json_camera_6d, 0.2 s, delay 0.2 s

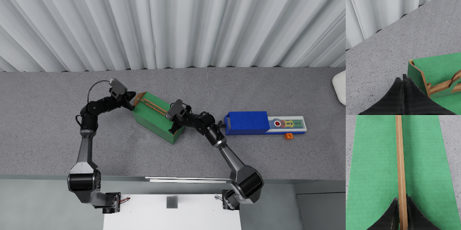R -7 14 944, -54 -5 84, 56 -76 32, 4. L -187 -98 959, 56 -37 75, 74 62 -25, 0. Camera 1056, 0 -38 -92
{"right": {"position": [-0.007, 0.014, 0.944], "rotation": [-0.623, -0.643, -0.444, 0.562, -0.764, 0.318], "gripper": 0.004}, "left": {"position": [-0.187, -0.098, 0.959], "rotation": [0.371, -0.694, -0.617, 0.744, 0.620, -0.250], "gripper": 0.000}}

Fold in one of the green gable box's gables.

{"right": {"position": [-0.006, 0.020, 0.945], "rotation": [-0.633, -0.644, -0.430, 0.555, -0.765, 0.328], "gripper": 0.019}, "left": {"position": [-0.186, -0.097, 0.957], "rotation": [0.373, -0.691, -0.619, 0.743, 0.622, -0.246], "gripper": 0.000}}
